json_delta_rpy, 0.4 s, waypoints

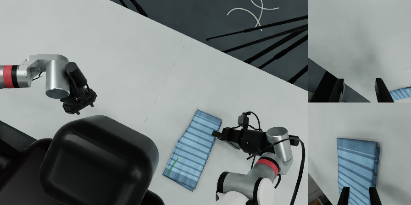R 359 -278 54, 10 62 -78, 5 -78 -62, 30. L 209 241 148, 1 -1 -100, 87 -50 1, 44. Camera 156 -86 1131, 19 10 -98, 45 -89 0

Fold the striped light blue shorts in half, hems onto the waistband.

{"right": {"position": {"x": 5.4, "y": -0.7, "z": 30.0}, "rotation": {"roll": -5.1, "pitch": 4.8, "yaw": -14.5}, "grip": 0.61}, "left": {"position": {"x": 0.0, "y": -0.1, "z": 0.1}}}
